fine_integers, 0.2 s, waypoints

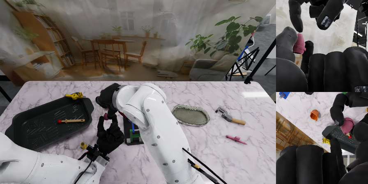R 432 100 236, -14 26 -95, -90 -44 1, 35, tips -22 -125 188, -6 -175 198, -24 -135 99, -2 -129 88, 10 -129 84. L 432 111 201, 68 34 65, 48 -88 -4, 20, tips -11 140 196, 0 163 186, -23 135 90, -9 132 79, 7 126 76. Camera 96 -11 705, 68 0 -73, 0 -100 1
43237,9983,23551,-25141,15706,3957,3521,-2191,-12498,18781,-608,-17468,19777,-2377,-13482,9868,-247,-12917,8827,1036,-12874,8424,43155,11145,20079,-11270,-2291,-24131,2009,-1115,14034,19649,30,16300,18553,-2263,13459,8968,-948,13214,7923,681,12588,7580

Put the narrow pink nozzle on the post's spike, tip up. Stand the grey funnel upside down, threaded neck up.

43296,9998,23605,-25144,15719,3924,3642,-2183,-12496,18781,-606,-17465,19775,-2377,-13482,9867,-250,-12919,8823,1036,-12873,8425,43052,10462,20252,-11084,-1827,-24267,186,-1172,14039,19656,7,16351,18588,-2263,13460,8968,-949,13215,7922,680,12588,7579
